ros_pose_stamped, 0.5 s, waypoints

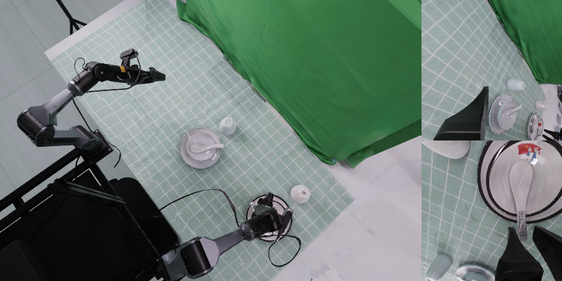R 378 -336 109, 13 16 -98, -88 -43 -19, 28. L 347 278 244, 69 -27 -68, 43 -60 67, 97. Camera 195 -275 1318, 16 21 -97, 79 -61 0
right_pose: {position: {x: 0.3775, y: -0.3356, z: 0.1092}, orientation: {x: -0.846, y: 0.523, z: -0.012, w: 0.102}}
right_gripper: {position: 0.0276}
left_pose: {position: {x: 0.3470, y: 0.2776, z: 0.2435}, orientation: {x: 0.847, y: 0.347, z: 0.291, w: 0.278}}
left_gripper: {position: 0.0975}

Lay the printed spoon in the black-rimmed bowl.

right_pose: {position: {x: 0.3414, y: -0.3670, z: 0.1708}, orientation: {x: -0.850, y: 0.506, z: -0.102, w: 0.106}}
right_gripper: {position: 0.0843}
left_pose: {position: {x: 0.3470, y: 0.2777, z: 0.2436}, orientation: {x: 0.847, y: 0.347, z: 0.291, w: 0.278}}
left_gripper: {position: 0.0986}
